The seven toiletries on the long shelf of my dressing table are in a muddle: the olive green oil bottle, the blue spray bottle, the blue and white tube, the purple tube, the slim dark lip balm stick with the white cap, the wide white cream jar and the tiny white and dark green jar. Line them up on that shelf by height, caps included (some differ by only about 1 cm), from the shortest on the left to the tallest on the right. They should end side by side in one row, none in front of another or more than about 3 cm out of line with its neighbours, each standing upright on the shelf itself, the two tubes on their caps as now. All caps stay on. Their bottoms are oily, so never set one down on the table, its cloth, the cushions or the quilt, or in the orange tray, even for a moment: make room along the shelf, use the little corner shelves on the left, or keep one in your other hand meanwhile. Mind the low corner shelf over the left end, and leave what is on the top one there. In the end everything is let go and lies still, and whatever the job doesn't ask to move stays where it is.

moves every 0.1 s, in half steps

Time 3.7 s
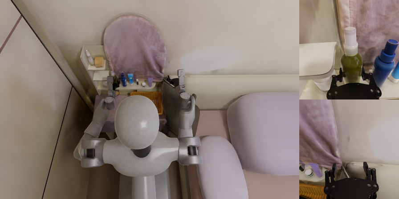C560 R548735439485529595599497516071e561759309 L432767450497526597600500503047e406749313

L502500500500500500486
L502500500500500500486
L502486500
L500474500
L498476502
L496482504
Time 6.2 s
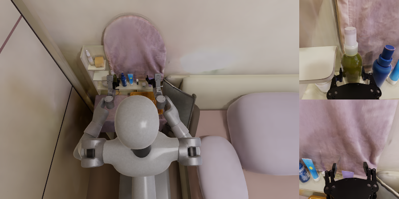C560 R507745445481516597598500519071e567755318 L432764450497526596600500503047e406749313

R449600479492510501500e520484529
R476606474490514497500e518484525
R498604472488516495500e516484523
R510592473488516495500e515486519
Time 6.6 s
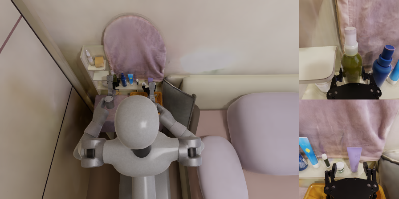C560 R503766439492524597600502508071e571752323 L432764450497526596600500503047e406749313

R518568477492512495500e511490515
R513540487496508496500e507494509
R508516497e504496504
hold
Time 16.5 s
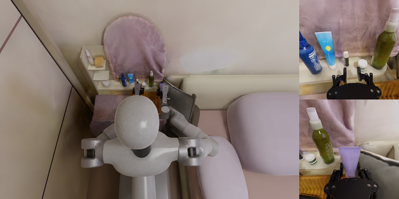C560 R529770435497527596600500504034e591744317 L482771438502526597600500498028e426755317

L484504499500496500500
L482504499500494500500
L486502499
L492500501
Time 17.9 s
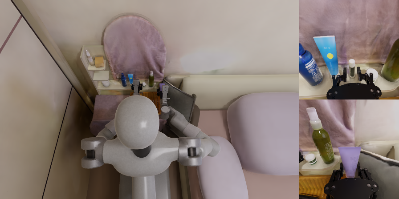C560 R529770435497527596600500504034e591744317 L478773450499526597600500501028e429753324

L501498520
L501498516
L501498512e495490518
L501498508e493490516
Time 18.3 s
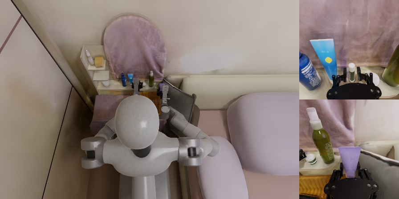C560 R529770435497527596600500504034e591744317 L479773453499526597600499501028e430751327

L500498506500500502478
L500500502500500502478
L500500500500500500487
L500500500500500500492
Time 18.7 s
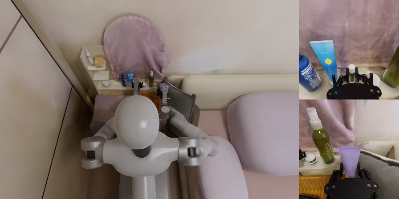C560 R529770435497527596600500504034e591744317 L478773453499526597600500501015e429751328

L500500500500500500492
L500500500500500500492
L500486500
L500474500
L500478502
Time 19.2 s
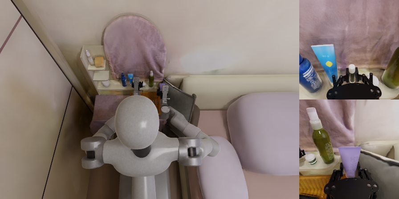C560 R529770435497527596600500504034e591744317 L479770453499526597600500501015e429750328

L498492502
hold
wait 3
L499500484
L498500466
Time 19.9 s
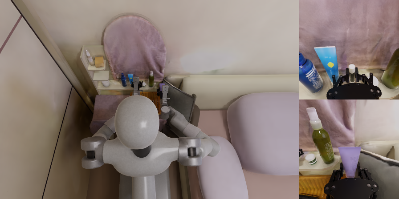C560 R529770435497527596600500504034e591744317 L478769451499525597600500501015e427751327

L487504449
L478504442
L459506451500504502490
L447504460500506500490
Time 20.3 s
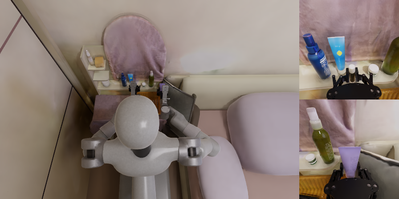C560 R529770435497527596600500504034e591744317 L472769442501525597600500499015e419752319

L434504473498508500490
L435504482500510500490
L431502489500508502490
L430502493500508502490
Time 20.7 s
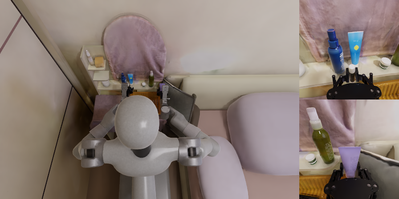C560 R529770435497527596600500504034e591744317 L459770438507526596600500493015e406749312

L430500495500508500490
L430502497500508500490
L430502497500508500490
L428502499500508500490
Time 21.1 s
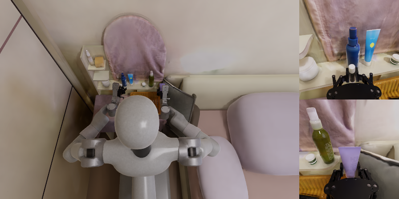C560 R529770435497527596600500504034e591744317 L446770438514526596599499486015e396744308

L435502512500508502490
L444502522500506502490
L469498518
L488498525
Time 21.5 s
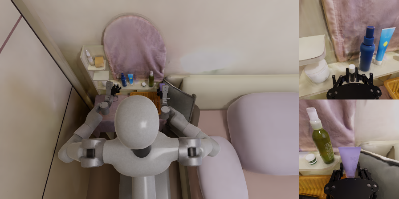C560 R529770435497527596600500504034e591744317 L437770441516526595599500483015e392740308

L506500532
L510500533
L508500527
L505500518
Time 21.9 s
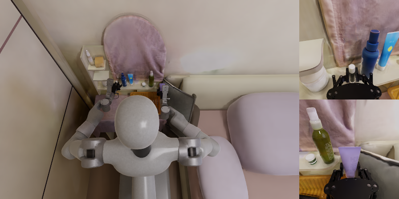C560 R529770435497527596600500504034e591744317 L437770447516526595599500483015e394741313

L505504514
L505508512
L505508510
L505508508
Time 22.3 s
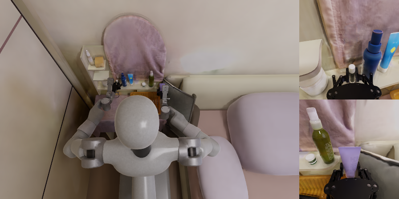C560 R529770435497527596600500504034e591744317 L438771449516526595599500483015e396742315

L506510506
L504510502
L502506500
L504504500
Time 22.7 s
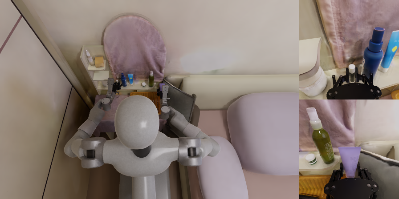C560 R529770435497527596600500504034e591744317 L438772450516526595599500483015e396742315

L504502500
L504502500500502500514
L502500500502502500513
L502500500502500500511
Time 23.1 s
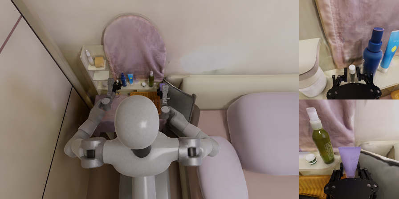C560 R529770435497527596600500504034e591744317 L438772450517525595598500483025e397742315

hold
hold
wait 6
L497500486
L494500472
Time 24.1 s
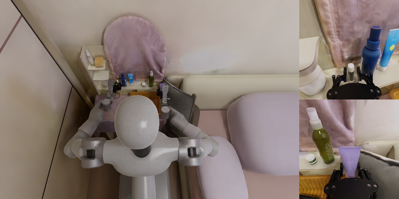C560 R529770435497527596600500504034e591744317 L438773448517525595598500482026e396742314

L481502459
L471502454
L457506459498494500511
L448506468498488500511
